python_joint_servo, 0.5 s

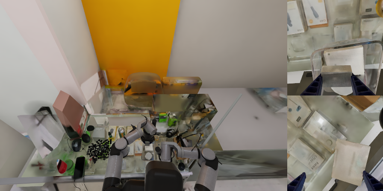R joints -81 -50 71 -119 -71 94 44, 322 -129 79, 18 -19 -97, -72 -70 0, 86. L joints -91 25 -68 -54 85 89 40, 449 35 89, 0 0 -100, 1 -100 0, 43. Camera -43 59 1227, 70 3 -71, 6 -100 2
right.servo_j([-1.408, -0.868, 1.247, -2.080, -1.243, 1.638, 0.768])
right.gripper.move(0.086)
left.servo_j([-1.586, 0.445, -1.179, -0.950, 1.480, 1.557, 0.692])
left.gripper.move(0.043)

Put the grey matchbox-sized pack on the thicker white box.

right.servo_j([-1.385, -0.927, 1.329, -2.128, -1.220, 1.573, 0.947])
left.servo_j([-1.633, 0.325, -1.178, -0.763, 1.477, 1.547, 0.681])
left.gripper.move(0.025)
